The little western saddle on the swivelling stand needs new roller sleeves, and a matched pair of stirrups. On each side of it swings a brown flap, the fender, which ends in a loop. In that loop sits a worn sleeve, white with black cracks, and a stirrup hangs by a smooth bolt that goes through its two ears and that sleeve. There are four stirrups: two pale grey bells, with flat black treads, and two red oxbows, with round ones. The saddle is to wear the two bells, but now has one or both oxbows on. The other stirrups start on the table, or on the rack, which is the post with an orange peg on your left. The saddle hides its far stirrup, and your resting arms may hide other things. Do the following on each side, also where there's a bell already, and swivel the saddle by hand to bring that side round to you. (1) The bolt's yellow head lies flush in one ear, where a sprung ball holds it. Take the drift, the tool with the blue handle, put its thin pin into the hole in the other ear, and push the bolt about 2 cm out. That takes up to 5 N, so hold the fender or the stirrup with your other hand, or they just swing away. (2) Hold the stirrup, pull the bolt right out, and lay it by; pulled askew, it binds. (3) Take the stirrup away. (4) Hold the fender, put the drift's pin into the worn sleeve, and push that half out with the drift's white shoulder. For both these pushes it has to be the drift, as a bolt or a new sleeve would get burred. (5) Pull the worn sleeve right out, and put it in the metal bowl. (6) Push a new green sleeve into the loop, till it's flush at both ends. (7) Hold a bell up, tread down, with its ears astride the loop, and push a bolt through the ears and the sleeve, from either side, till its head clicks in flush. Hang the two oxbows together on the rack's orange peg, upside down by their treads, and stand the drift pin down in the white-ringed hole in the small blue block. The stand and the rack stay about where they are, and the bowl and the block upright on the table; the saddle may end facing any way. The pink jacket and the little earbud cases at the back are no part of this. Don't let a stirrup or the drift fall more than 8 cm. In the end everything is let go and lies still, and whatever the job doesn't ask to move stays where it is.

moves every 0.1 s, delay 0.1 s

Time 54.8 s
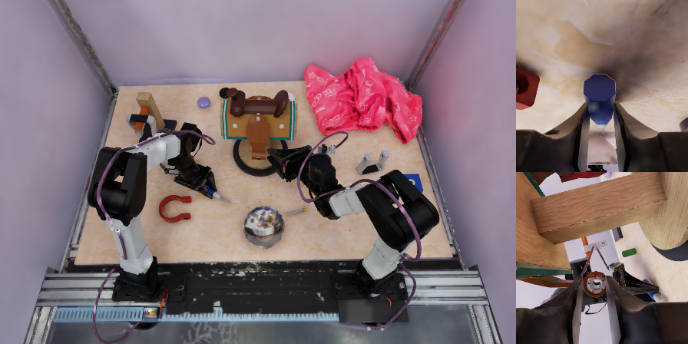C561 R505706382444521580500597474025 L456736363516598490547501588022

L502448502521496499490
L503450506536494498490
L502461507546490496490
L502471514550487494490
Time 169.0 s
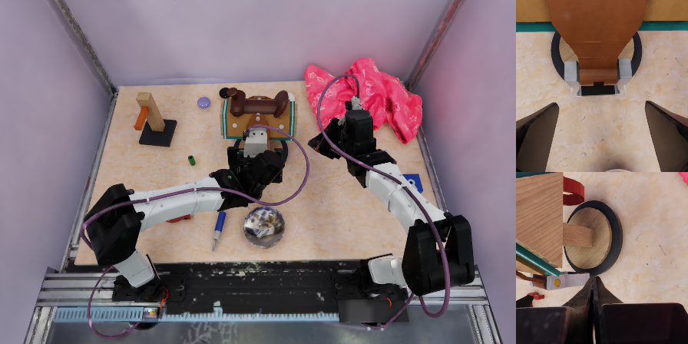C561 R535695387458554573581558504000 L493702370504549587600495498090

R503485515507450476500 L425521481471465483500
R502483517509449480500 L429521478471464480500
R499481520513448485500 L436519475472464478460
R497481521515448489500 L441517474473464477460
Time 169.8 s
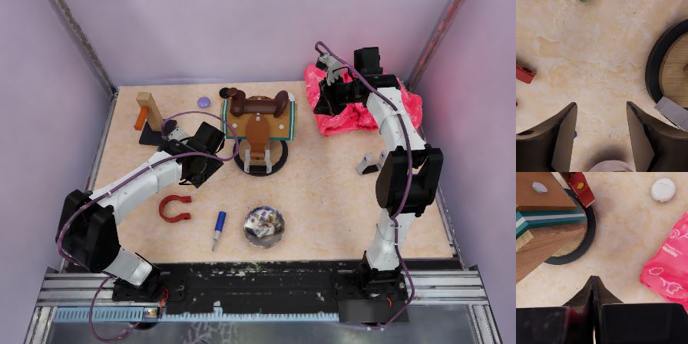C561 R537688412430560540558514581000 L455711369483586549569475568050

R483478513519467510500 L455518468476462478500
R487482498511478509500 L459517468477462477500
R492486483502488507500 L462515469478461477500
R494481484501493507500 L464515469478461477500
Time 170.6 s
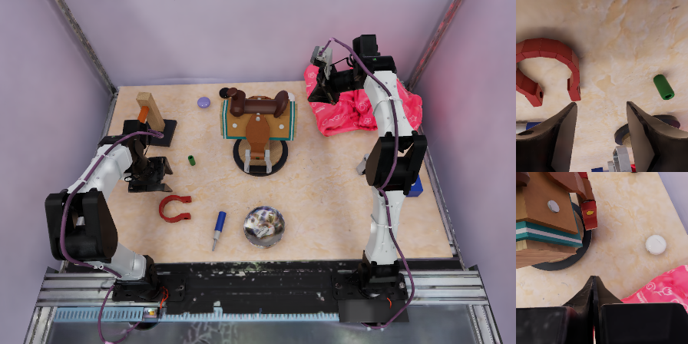C561 R533684419416549524527498596000 L421720364503600510486491599050

R498491496500499503500 L510505477489494493500
R499494498 L512503478491497495500
R499496500 L510503478491498496500
R500496500 L509504478491499497500
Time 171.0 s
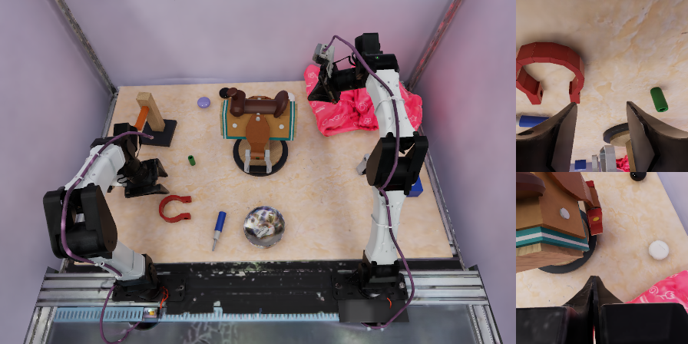C561 R532683418415547523526500597000 L422721364507599508481493598050

R500497500 L508503480492499498500
R500497500 L505502485495499499500
R500497500 L502500492
R500498501 L500498497
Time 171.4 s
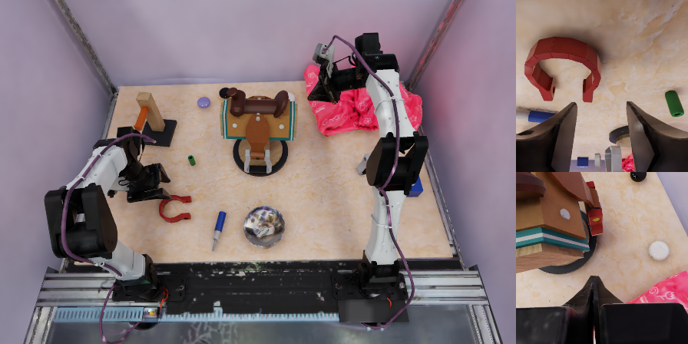C561 R532683418414546523526500597000 L424722359509600500480501598050

R500499501 L499496501
L499496502
R500503501 L499497502
R500503501 L499498502
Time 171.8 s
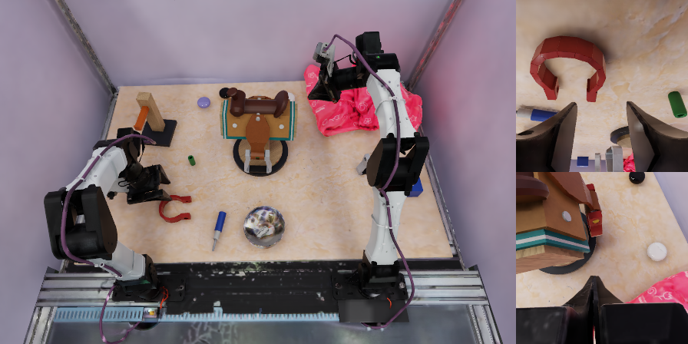C561 R532682418414546524526499597000 L424722359509600501480501598050

R500503501
R500503500
R501504499
R501503499
R500503499
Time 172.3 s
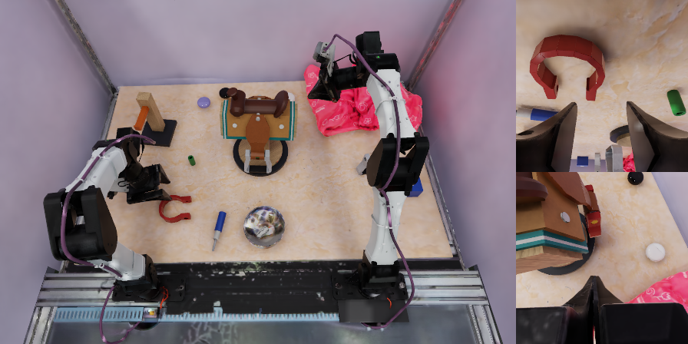C561 R532682418414546524526498597000 L424721359509600502480500598050

R501502500
hold
R500502500
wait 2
R491506504 L503511501500502500500
R481511508 L507522502499503500500
R473516512 L507528501499503500500
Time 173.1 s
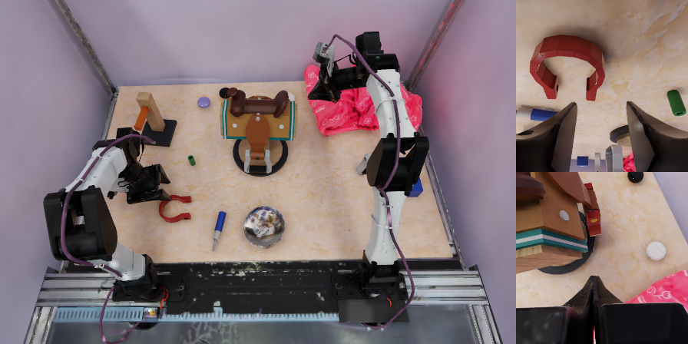C561 R532682418415547525527499596000 L424722358509600501480501598050

R466519515 L507530502
R463521517 L503526505
R464525519 L502523507
R466531522 L501522507
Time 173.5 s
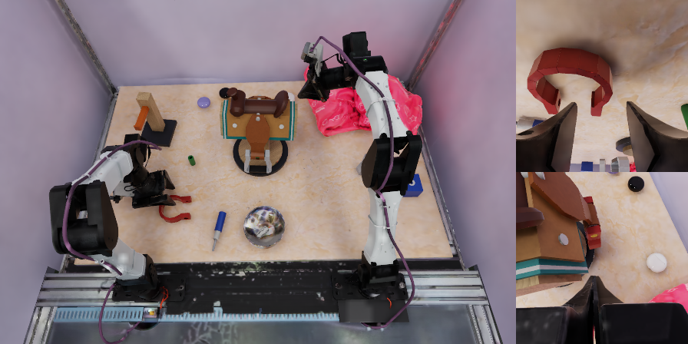C561 R523683421415546525526497596000 L426729358509600499482502598050

R467535523497501500500 L501522505
R476528519 L501517504
R484516515 L501512504
R492505512 L501508504
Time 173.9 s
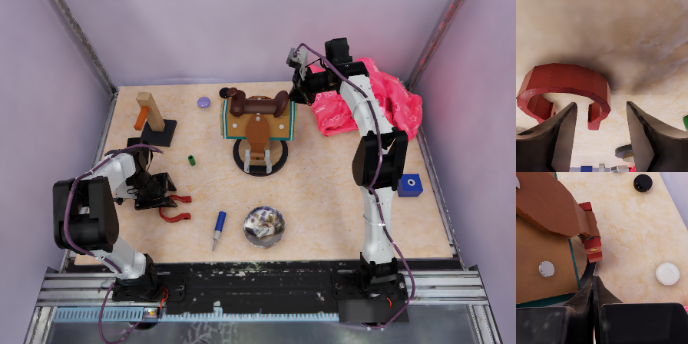C561 R516693423415548522527502596000 L426733358509600500482502598050

R495499511504501501500 L501507503
R495500510504500500500 L501507501
R495501509 L501506500
R495502506 L501504500
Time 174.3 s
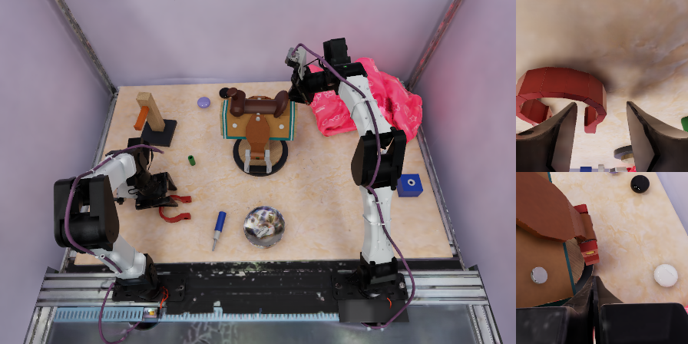C561 R515691425415547524528500596000 L426735359509600500482501598050

R495503504
R496506502
R498506501
R499503500
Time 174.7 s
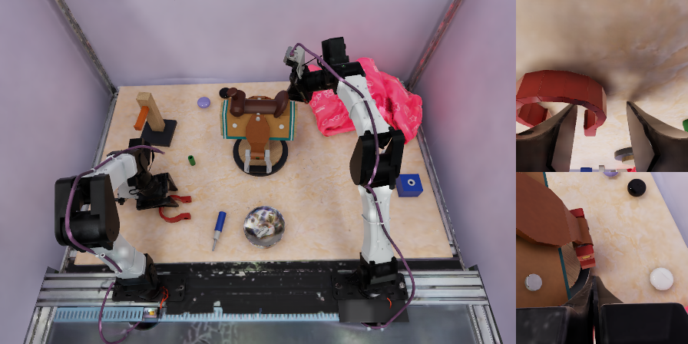C561 R514692426415547524527499596000 L426735359509600501483501598050

hold
R501498499
R501498499
R501498499
R501498499
R501498499
R501498499
R500498499
R500498499
R500498499
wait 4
R503498488500502501500 L500500499500500500460
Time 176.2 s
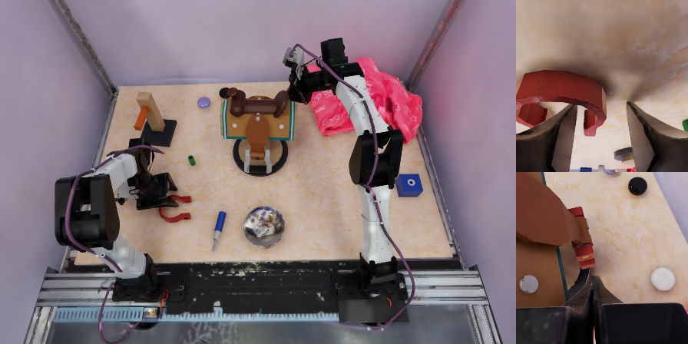C561 R514693426415547524527499596000 L426735359509600501482501598050

R505498476 L500500499500500500460
R508496466500506501500 L500500499500500500462
R509487466502508502500 L500501499500500500487
R506487463501510503500 L500501500500501500487
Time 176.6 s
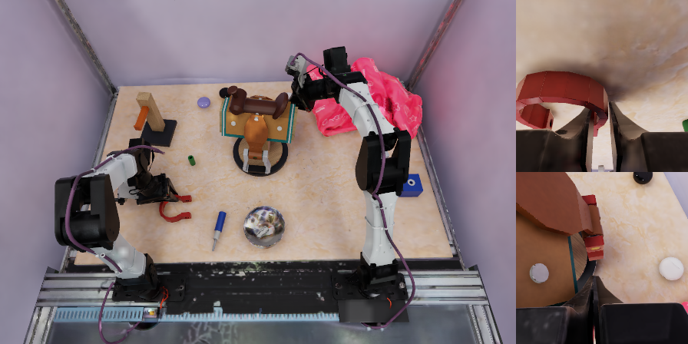C561 R518695418418549529532498595000 L426735359509600501482501598013

R502488463500510504500 L500501500500501500487
R499492463499511504500 L500498499
R497496463499512503500 L500495499
R492499462498512503500 L500493500
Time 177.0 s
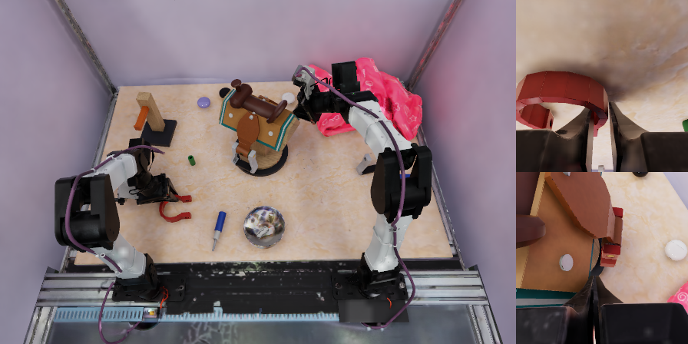C561 R521692407421547539542496591000 L426735359509600501482501598013

R488499461498513503500 L500490500
R482499462497513504500 L500470501
R478498463498514504500 L500451501
R472498466498514505500 L497440510509507501490
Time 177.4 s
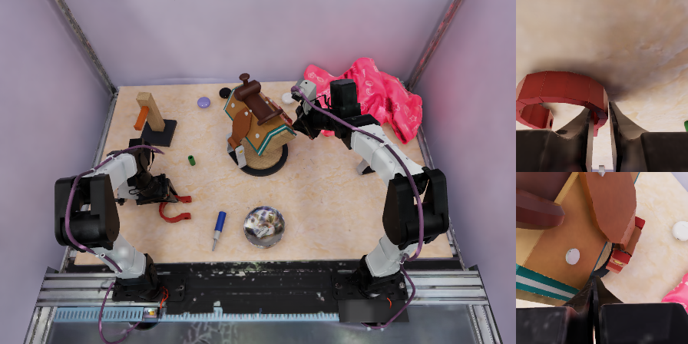C561 R520692397427548548553495585000 L426734358509600499482503598013

R469498469498514505500 L494438518519514502490
R464498474499514505500 L491454520526524505490
R462498478500514506500 L488467523530530508490
R461498484500517506500 L485474529534533512490
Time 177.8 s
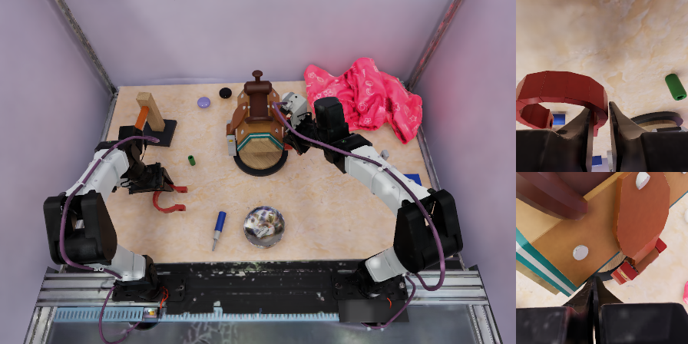C561 R512692386434550556563496578000 L426719362508599512495488599013

R461498489501520506500 L482478535538535515490
R462498496501524506500 L482477539541535519490
R463498502501528505500 L481473544543535521490
R465499511501531505500 L481470547545533525490
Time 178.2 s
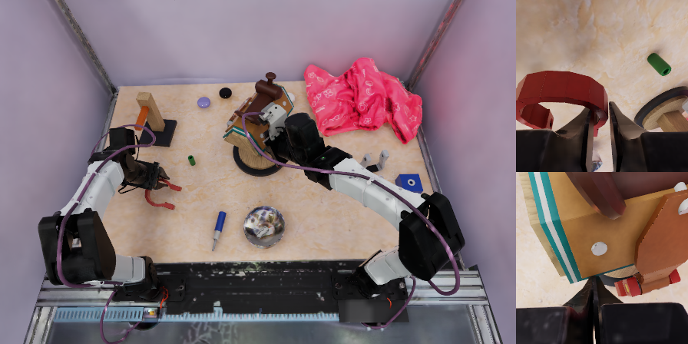C561 R500691378441549564572497569000 L423716366504593537527463589013

R465498518502534505500 L481466550545532527490
R467498524502535505500 L481464550546530531490
R471499527502536504500 L480460551547528533490
R479499529501534504500 L480457551547525536490
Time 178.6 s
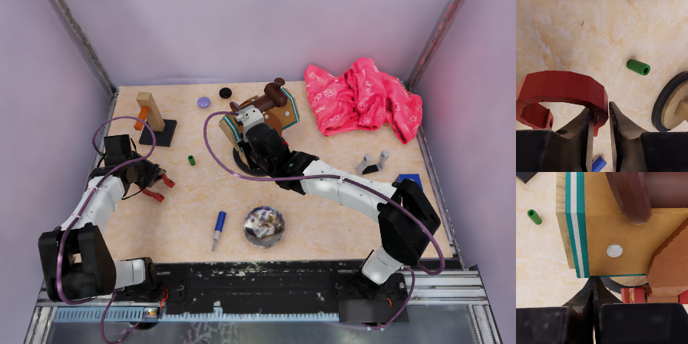C561 R485691379460548578588498547000 L419715373501575566563449558013

R485500529501532503500 L479453552548523538490
R493500526502528502500 L479448552549520541490
R497501524502526501500 L478444552550518543490
R503501519502520501500 L478442550549514544490
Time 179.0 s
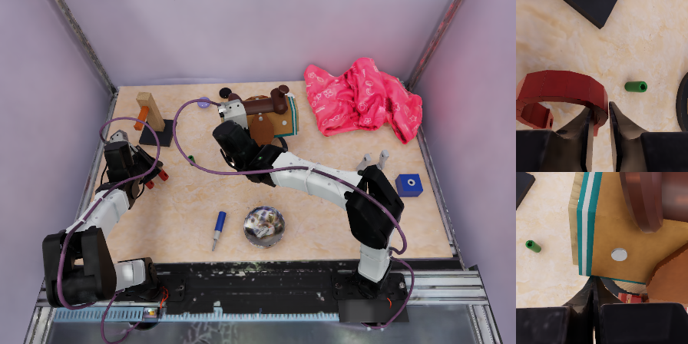C561 R478691384474549584596500529000 L416714380498555584584456531013

R507501515503515500500 L478441549549511546490
R510501511503511500500 L483444539541507535490
R510501510503509499500 L487444529533504524490
R509501510503509499500 L490444521526501515490
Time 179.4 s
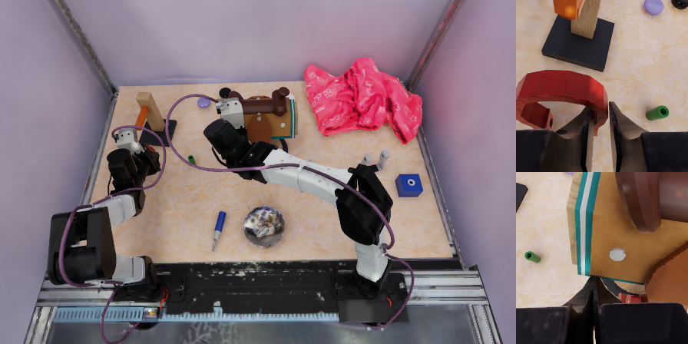C561 R477691385480549585598501522000 L412713388497530595598480509013

R509501510503508499500 L492450516521500510490
R507501493503507499500 L494459512517499508490
R506501476502506499500 L493463510515499506490
R503508459495502499540 L494466509514499505490
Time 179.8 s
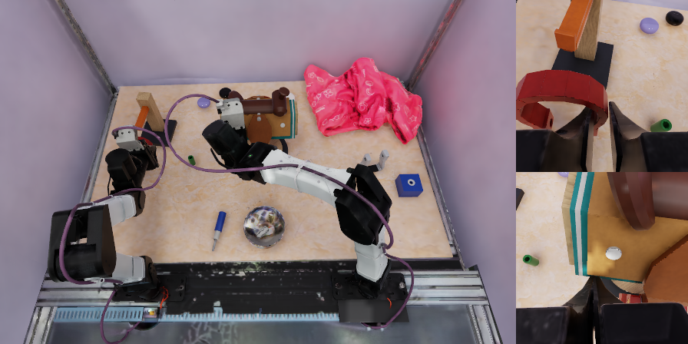C561 R478691385486546587599501516000 L411707391496520598599488506013

R500517445487498500540 L495471507511499503490
R495527437473494501534 L497476506509499502490
R494536436461493502500 L498482504507499501490
R491543435452495503500 L498489503504499500490
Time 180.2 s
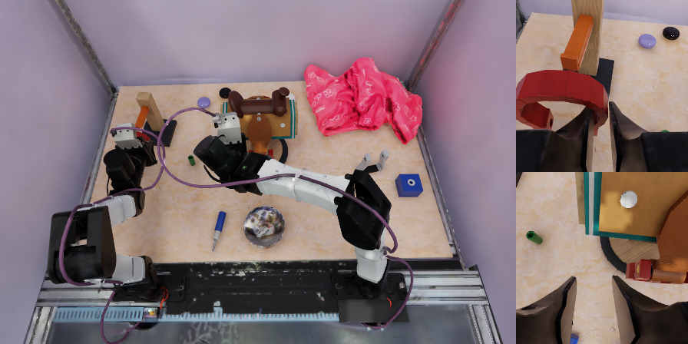C561 R476696371484559579598503517040 L410702393496511599599490505013

R486548433446498503500 L499495503
R488558430442502499500 L500499502
R493562426439505495500
R497556425440510493500
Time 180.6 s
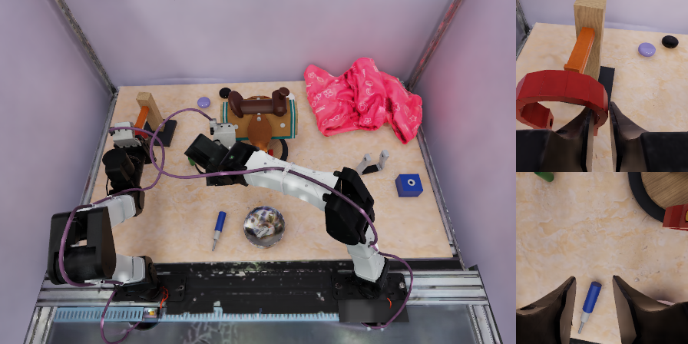C561 R469705360480583552598514515040 L410700393495509599599491506013

R499547427441514492500 L500502500
R501539429443519490500 L501503500
R501534431444522489500 L501503500
R505521445457517490500 L501503500
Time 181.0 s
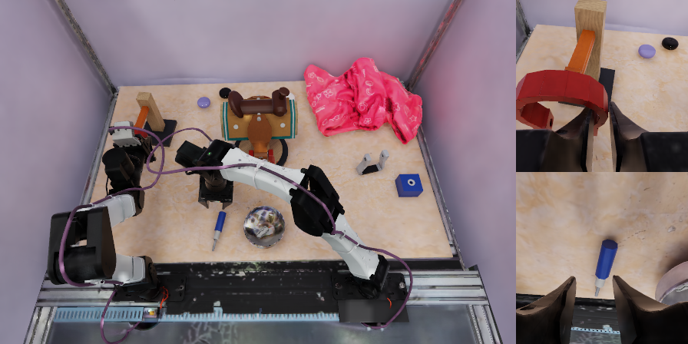C561 R463723343490599504599510494040 L410700393495508600599491506013

R509507459469512493500 L500503499
R511494473481507496500 L501504499
R508488482487504498500 L501504499
R507490487490503499500 L501504499
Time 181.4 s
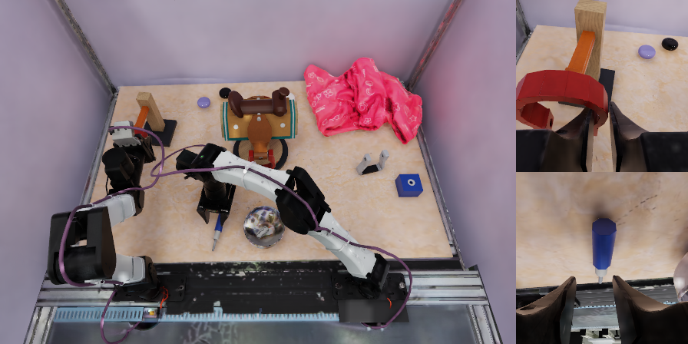C561 R464727336496599486599502484040 L410699393495508600599491506013

R506490488491502499500 L501504499
R506494490493502499500 L500503499
R505495492495501499500 L500502499
R503497495
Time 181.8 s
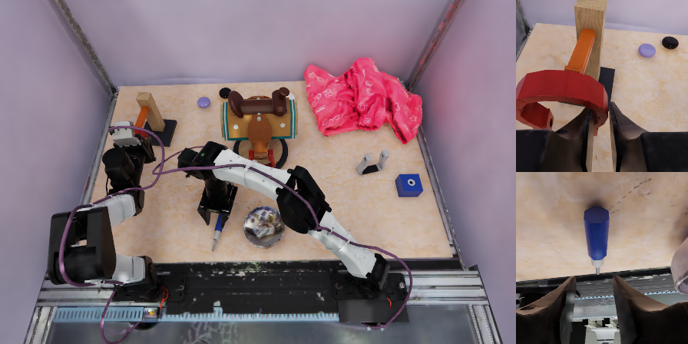C561 R465725334496598479598500482040 L410700393495509599599490506013

R502497497
R501498499
hold
hold
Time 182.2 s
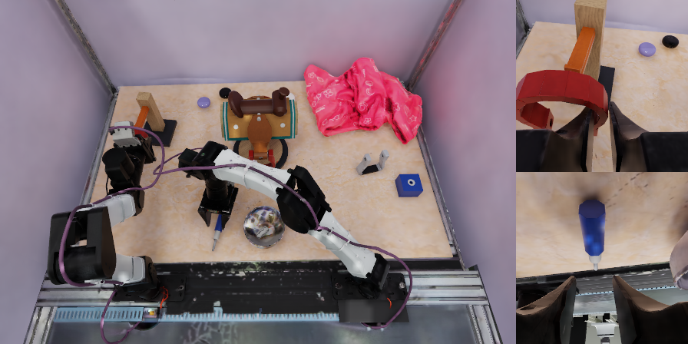C561 R465725333496597477598499482040 L410700393495510599599490506013

hold
R501507504 L500499511
R502516507 L500499523500501501490
R502522508 L502499535
R500525509 L504502540
R496526508502499502500 L506504539
R495527506502498502500 L508503539
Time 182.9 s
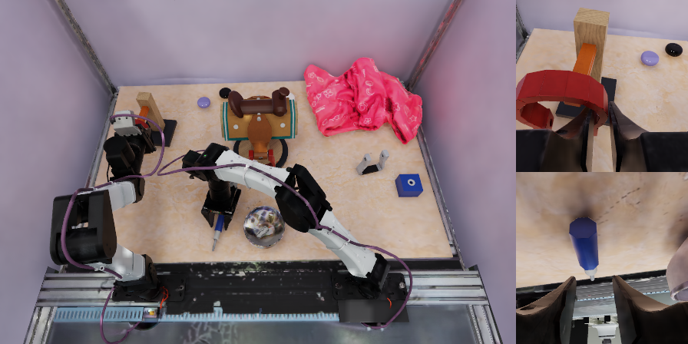C561 R467729334498597476598497480040 L409700403495510599599490506013

R495522504502498502500 L508503539
R497518503502498501500 L507502540
R498515503 L505503527
R498513503 L504504514
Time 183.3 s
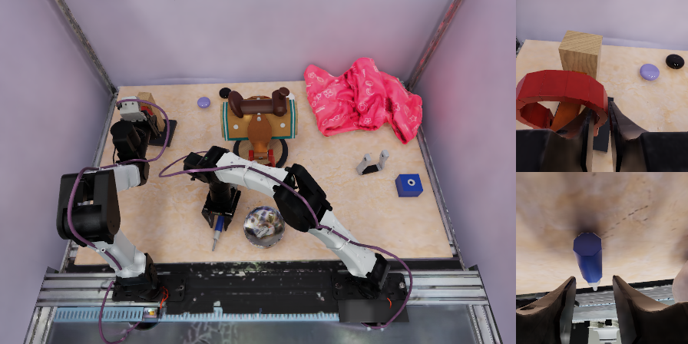C561 R466733335496597477598499480040 L410699415496509600599490505013

R498512502 L503511504
R499512502 L503515503
R500511501 L504519503
R501510501 L504521504
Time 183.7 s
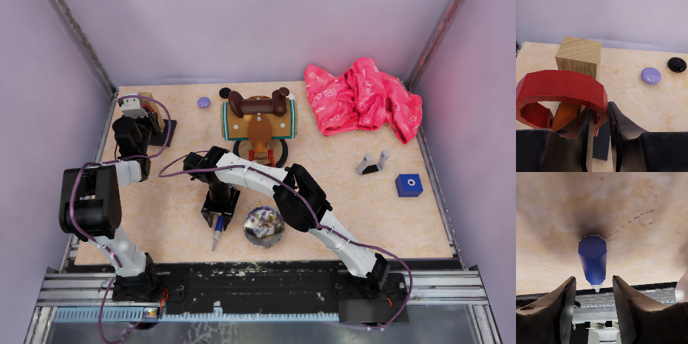C561 R466733335495597478598501481040 L410702417495510599599490506013

R501509500 L504518504
R501508500 L503517503
R501506499 L503512502
R501503499 L502509501
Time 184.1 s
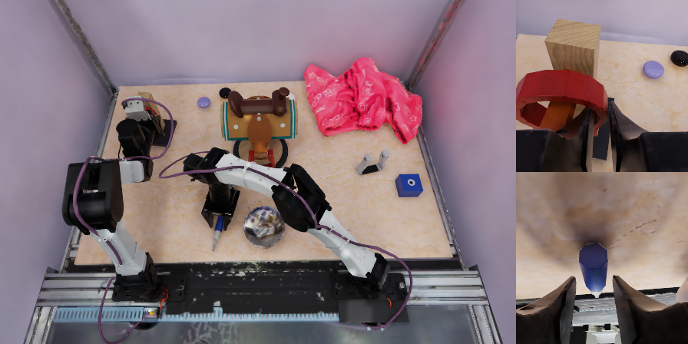C561 R466736335496598479598500482040 L411706418496511599599490505013

L502506499
L502506499
L502506499
L502506499
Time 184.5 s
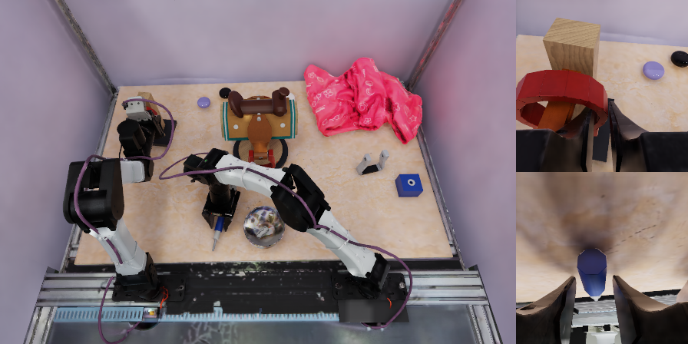C561 R466736335497598478598499482040 L411706419496510599599490505013

L502507498501500500514
L502507496500500500509
L501505496500501500508
L498505496
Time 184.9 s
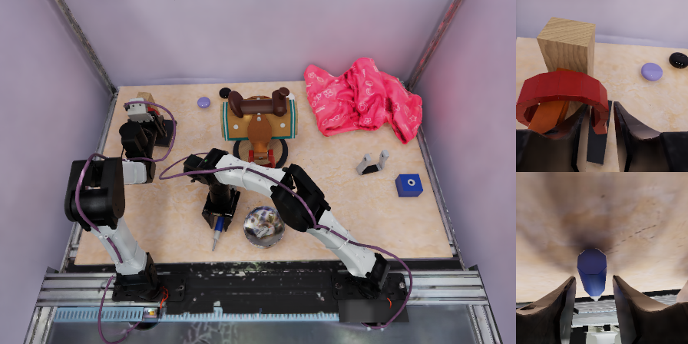C561 R466736335497598478598499482040 L412706418496508600599490505022

L498504493
L499505489
L499504486
L498499485
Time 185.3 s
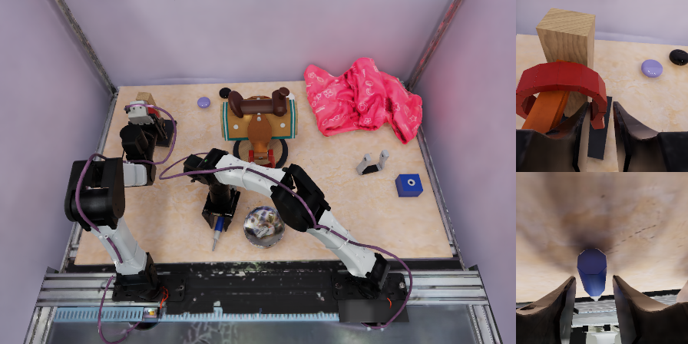C561 R466736335497598478598499482040 L412708417496509600599490505022

L498490478
L499486470
L500483464
L500482462
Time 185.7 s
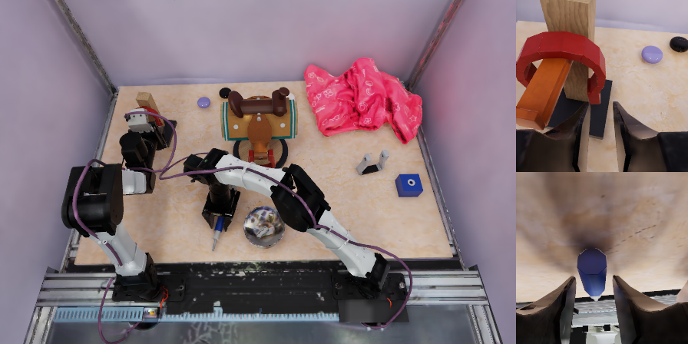C561 R466736335497598478598499482040 L413709409496511599599490505022

L499485461
L499489460
L498492473
L497495485
